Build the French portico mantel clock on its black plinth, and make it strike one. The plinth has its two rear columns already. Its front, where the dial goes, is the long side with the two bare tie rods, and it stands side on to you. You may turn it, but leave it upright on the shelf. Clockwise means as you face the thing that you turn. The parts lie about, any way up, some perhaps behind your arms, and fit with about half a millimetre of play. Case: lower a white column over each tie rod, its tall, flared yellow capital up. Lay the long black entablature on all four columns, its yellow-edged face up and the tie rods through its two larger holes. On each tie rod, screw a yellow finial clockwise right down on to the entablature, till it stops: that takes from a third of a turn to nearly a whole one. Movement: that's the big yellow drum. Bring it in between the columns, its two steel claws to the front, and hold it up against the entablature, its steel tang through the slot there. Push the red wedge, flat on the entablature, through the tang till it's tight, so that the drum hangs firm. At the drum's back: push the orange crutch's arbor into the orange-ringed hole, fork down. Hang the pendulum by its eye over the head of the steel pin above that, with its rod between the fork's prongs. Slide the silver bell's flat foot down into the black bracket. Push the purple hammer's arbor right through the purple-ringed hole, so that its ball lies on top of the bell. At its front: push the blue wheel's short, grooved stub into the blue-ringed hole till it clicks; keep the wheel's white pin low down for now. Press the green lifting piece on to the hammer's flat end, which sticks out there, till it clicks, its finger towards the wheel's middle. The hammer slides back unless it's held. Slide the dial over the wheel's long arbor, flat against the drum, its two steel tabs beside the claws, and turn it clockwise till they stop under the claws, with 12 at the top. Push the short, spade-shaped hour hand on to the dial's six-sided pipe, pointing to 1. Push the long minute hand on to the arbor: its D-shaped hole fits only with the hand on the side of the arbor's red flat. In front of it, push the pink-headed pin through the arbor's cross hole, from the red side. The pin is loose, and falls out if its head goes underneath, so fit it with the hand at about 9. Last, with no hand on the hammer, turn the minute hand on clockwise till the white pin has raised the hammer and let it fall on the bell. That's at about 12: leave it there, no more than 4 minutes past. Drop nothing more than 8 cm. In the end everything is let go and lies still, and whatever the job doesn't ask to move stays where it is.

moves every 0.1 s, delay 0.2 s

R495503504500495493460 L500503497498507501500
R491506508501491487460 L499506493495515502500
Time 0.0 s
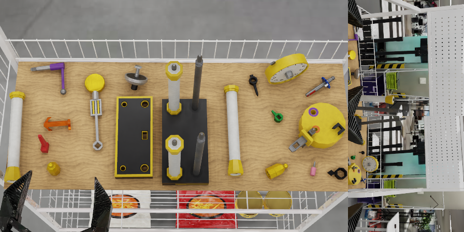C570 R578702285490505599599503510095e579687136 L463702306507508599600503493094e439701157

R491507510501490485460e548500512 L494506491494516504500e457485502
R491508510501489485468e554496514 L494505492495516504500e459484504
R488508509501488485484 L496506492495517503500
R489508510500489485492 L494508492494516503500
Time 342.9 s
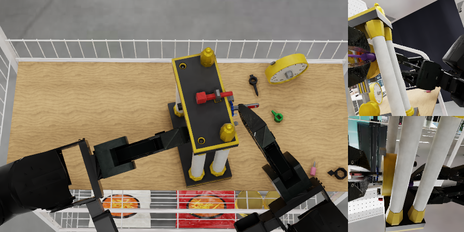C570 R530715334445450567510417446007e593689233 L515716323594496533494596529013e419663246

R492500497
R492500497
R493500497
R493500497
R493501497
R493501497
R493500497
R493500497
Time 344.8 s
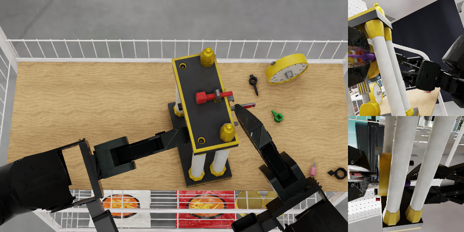C570 R529715334444450566511416446007e593690233 L515716323594496533495596529013e419663246

R508501502
R509501502
R507501502
R504500501
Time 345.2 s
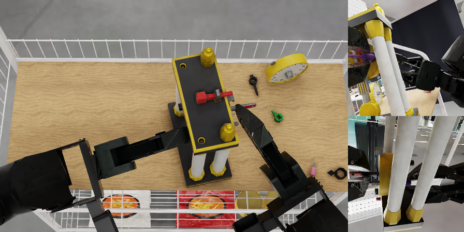C570 R530715334444450566511417446007e593689234 L515716322594496533495596529013e420663246

R504500501
R504501501
R504501501
R504501501
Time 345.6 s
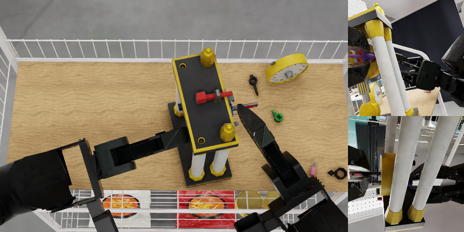C570 R530715334444450566511417446007e593689233 L515716323594496533495596529013e420663246

R504501501
R503501501
R503501501
R503501501
R503500501
R503500501
R503501501
R503501501
R503500501
R502500501
R502500501
R502501501
R502500501
R502500501
R502500501
R502500501
R502500501
R502501501
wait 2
R500500499
R498500498500500499500
R495501497
R492501497
R491501497
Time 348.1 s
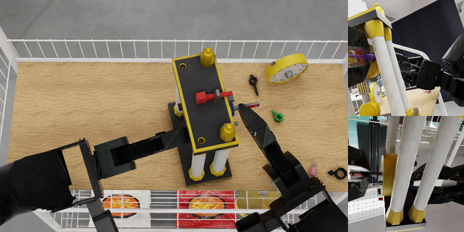C570 R531715334445450567510417446007e594689233 L515716323594496533495596529013e420663246

R491501497
R491501497
R492501497
R493501497
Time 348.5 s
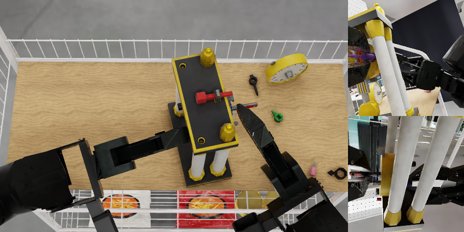C570 R530715334445450567509417445007e593690233 L515716323594496533494596529013e419663246

R493501497
R494501497
R494501497
R495501497
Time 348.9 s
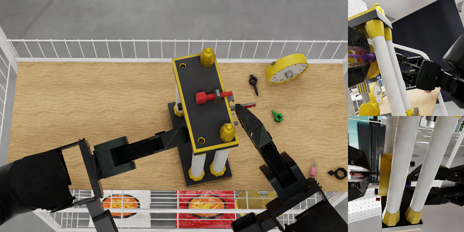C570 R529715334445450567509417445007e593690233 L515716323594496533494596529013e419663246

R495501497
R495501497
R495501497
R496501497
R496501497
R496501497
R499500499
R502500500500500500500
hold
R503500500
R504500501
R505500501
R506500501
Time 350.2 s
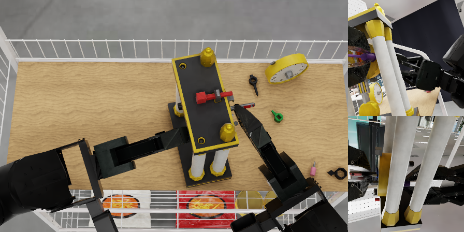C570 R529715334445450567510417446007e593690233 L515716323594496533494596529013e419663246

R507500501
R508500502
R506500502
R505500501
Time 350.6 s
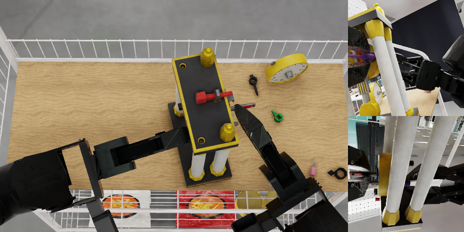C570 R529715334444450566510416446007e593689233 L515716323594496533495596529013e419663246

R505500501
R505500501
R505500501
R505500501
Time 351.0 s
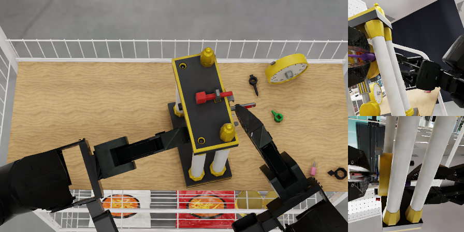C570 R529715334444450566510417446007e593689233 L515716323594496533495596529013e419663246

R505500501
R505500501
R504500501
R502500501
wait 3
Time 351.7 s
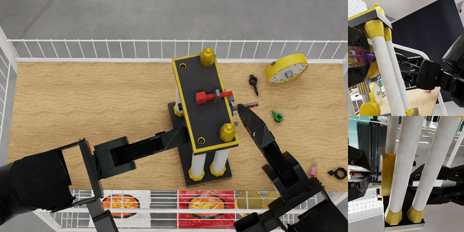C570 R530715334445450567510417446007e594689233 L515716323594496533495596529013e419663246

hold
R499501499
R498501498
R495501498
R492501497
R491501497
R490501497
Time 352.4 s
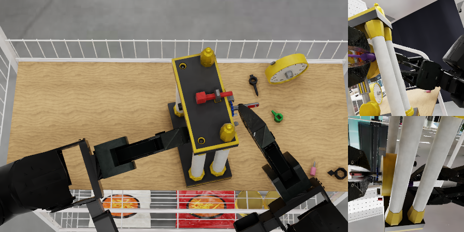C570 R530715334445450567509417445007e594690233 L515716323594496533495596529013e419663246

R490501497
R490501497
R491501497
R492501497
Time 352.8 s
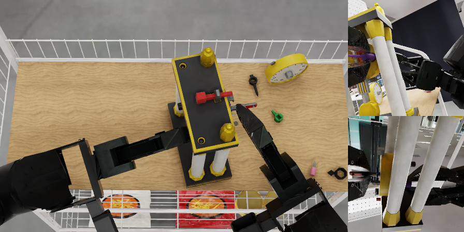C570 R530715334446450567508417445007e593690233 L515716323594496533494596529013e419663246

R492501497
R492501497
R493501497
R494501497
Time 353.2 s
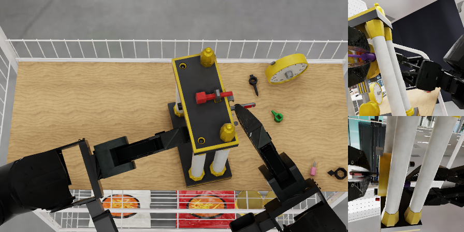C570 R529715334446450567509417445007e593690233 L515716323594496533494596529013e419663246

R494501497
R497501498
R500501500
R502500501500500500500
R503500501
R503500501
R504500501
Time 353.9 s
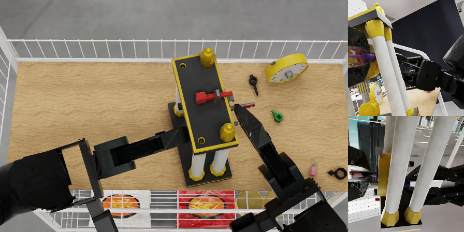C570 R529715334445450567509417445007e593690233 L515716323594496533494596529013e419663246

R505500501
R506500501
R507500502
R506500501
R504500501
R503500501
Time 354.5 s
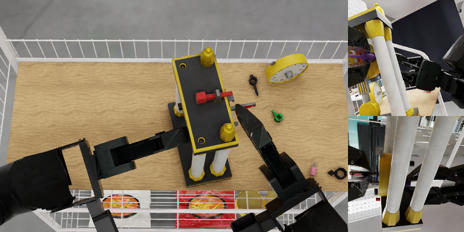C570 R529715334445450567510417446007e593690233 L515716323594496533495596529013e420663246

R502500501
R502500501
R502500501
R502500501
R502500501
R502500501
R502500501
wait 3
R501500500
R502500500
R503500500
R503500501
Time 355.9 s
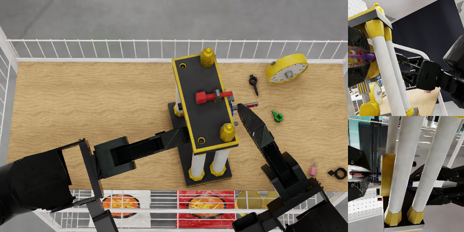C570 R530715334446450567509417445007e593690233 L515716323594496533494596529013e420663246

R502500501
R503500501
R503500501
R504499501
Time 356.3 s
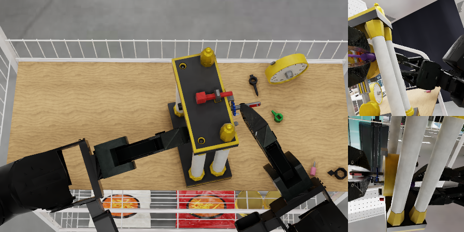C570 R531715334446450567509417445007e594689233 L515716323594496533494596529013e420663246

R505499501
R505500501
R503499501
R504497501
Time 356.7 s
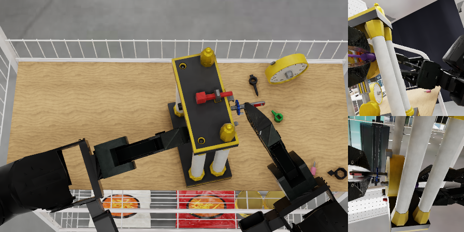C570 R533715335446450568509417446007e594689233 L515716323594496533494596529013e420663246

R502497500
R500497500
R498497500
R498497500
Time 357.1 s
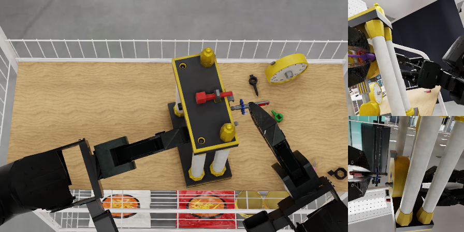C570 R535716335446451568508416446007e595689233 L515716323594496533494596529013e420663246

R498497499
R498498499
R498498500
R498498500
R498498499
R498498499
R498498499
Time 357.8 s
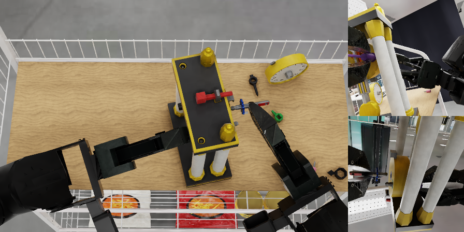C570 R535715335446450568508417445007e595689233 L515716323594496533494596529013e420663246

R498498500
R498498500
R498498500
R498498500
R499498500
R499498500
R499498500
R499498500
R499498500
R499498500
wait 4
R499500500
R497500499
R495500499
R493501498
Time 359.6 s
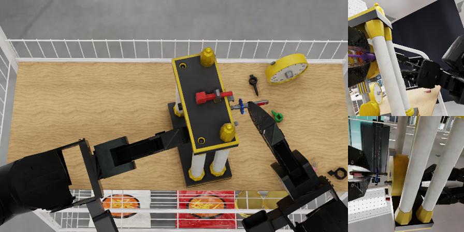C570 R535715335446450567509417445007e595689233 L515716323594496533494596529013e420663246

R492502498
R492502497
R492502497
R490501497
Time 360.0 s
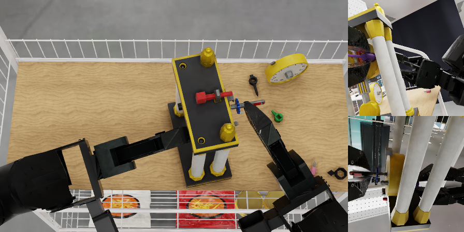C570 R533715335446450568508417445007e594689233 L515716323594496533494596529013e419663246

R490501497
R489500497
R492501498
R492501498
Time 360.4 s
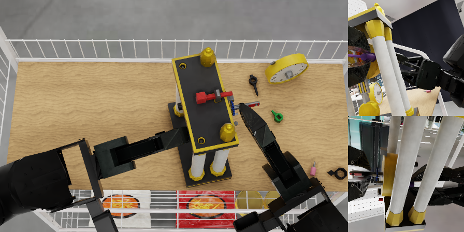C570 R531715334446450568509417445007e594690233 L515716323594496533494596529013e419663246

R492501498
R493501498
R493501498
R492501498
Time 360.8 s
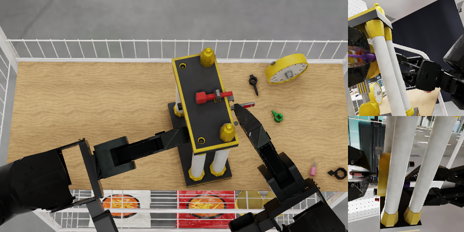C570 R529715334446450567508417445007e593690233 L515716323594496533494596529013e419663246

R492501498
R492501497
R492501497
R492501497
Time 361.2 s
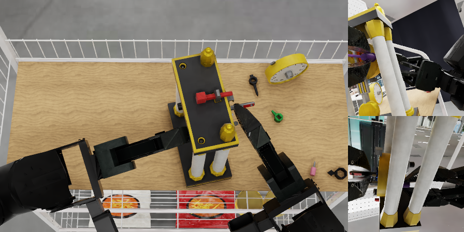C570 R529715334446450568508417445007e593690233 L515716323594496533494596529013e419663246

R492500497
R492500497
R500500500500500500500
hold
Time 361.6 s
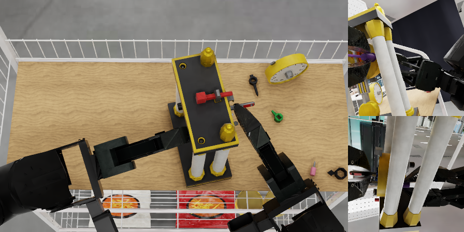C570 R529715334446450568508417445007e593690233 L515716323594496533494596529013e419663246

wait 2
R500500499500499501500
R500501499500497502500
R501501499
R501501500
R502500500
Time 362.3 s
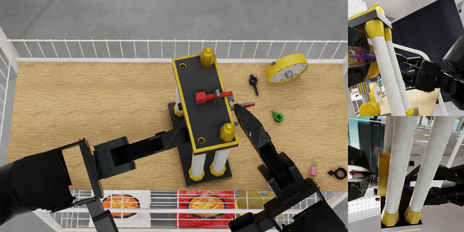C570 R529715334446449567510417445007e592690233 L515716323594496533495596529013e419663246

R502500500
R503501500
R503501500
R503500500
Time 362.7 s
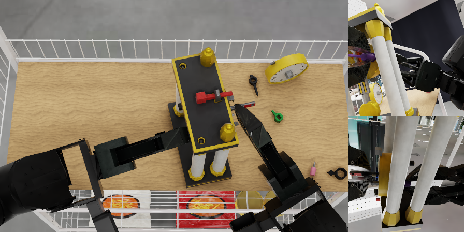C570 R529715334445449567511417445007e592690233 L515716323594496533495596529013e419663246

R503501500
R504501500
R504501500
R503501500
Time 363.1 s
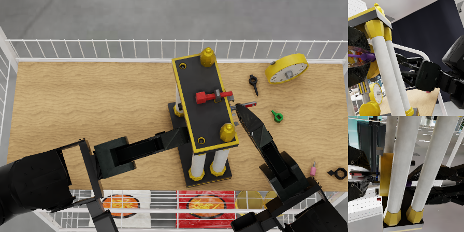C570 R530715334445449566511417445007e592690233 L515716323594496533495596529013e419663246

R502501500
hold
hold
hold
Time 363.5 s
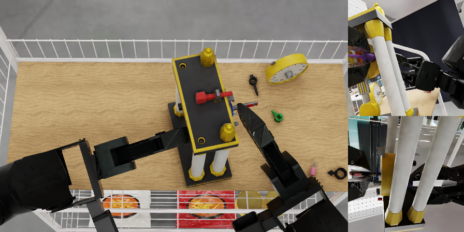C570 R530715334446449566511417445007e592690233 L515716323594496533495596529013e419663246

hold
R499500499
R498500499499501499500
R496501498
R494501498
R493501498
R493501498
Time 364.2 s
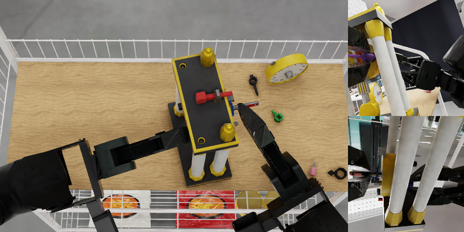C570 R530715334446450568509417445007e593690233 L515716323594496533495596529013e419663246

R493501498
R493501498
R494501498
R495500498
